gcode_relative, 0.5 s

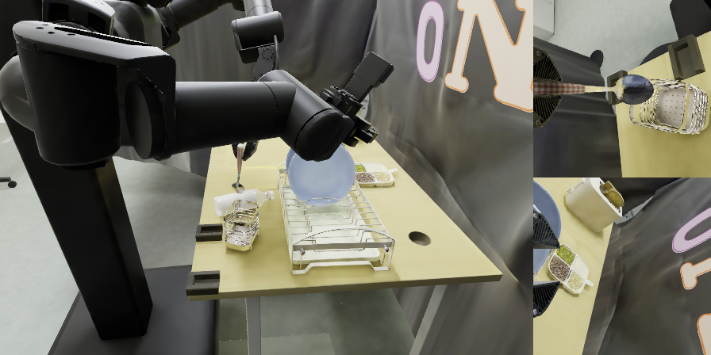R 545 -174 350, 57 74 -36, 63 -68 -38, 32. L 263 -129 276, -32 -54 -78, 94 -31 -17, 13. Camera 269 -828 614, 7 86 -50, 100 -8 0

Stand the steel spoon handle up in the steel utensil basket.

T1 G91 G1 X0.0 Y0.0 Z0.0 A0.0 B0.0 C0.0 S32.4
T2 G91 G1 X-1.0 Y-19.6 Z2.1 A-2.2 B-0.8 C-0.6 S0.0
